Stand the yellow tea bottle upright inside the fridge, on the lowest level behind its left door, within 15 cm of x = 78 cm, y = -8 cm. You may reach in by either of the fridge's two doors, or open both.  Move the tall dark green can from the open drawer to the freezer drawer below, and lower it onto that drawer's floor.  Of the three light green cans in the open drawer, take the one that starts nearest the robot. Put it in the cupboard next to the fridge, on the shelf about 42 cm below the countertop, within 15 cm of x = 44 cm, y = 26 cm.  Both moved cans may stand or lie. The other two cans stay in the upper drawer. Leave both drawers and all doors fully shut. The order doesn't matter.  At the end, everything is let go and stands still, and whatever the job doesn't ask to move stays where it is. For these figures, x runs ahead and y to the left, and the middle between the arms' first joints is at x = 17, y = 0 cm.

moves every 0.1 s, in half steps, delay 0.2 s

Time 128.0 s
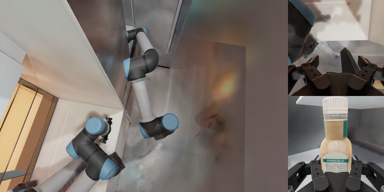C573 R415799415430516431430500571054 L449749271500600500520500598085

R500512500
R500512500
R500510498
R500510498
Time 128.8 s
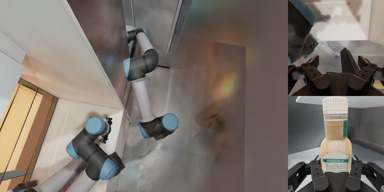C573 R415801415429516431430500571054 L449749271500600500520500598085

R500512498
R500500500
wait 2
R500506500
R500504500
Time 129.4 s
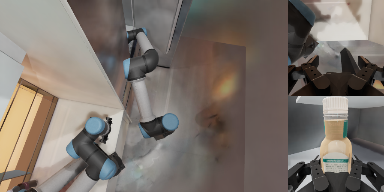C573 R415800416429516431430500571054 L449749271500600500520500598085

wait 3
R500504500500500500531
R500502500500500500531
R500502500500500500531
R500502498500500500525
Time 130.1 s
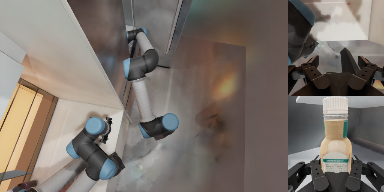C573 R415801416430516431430500571057 L449749271500600500520500598085

R500502498500500500513
hold
hold
hold
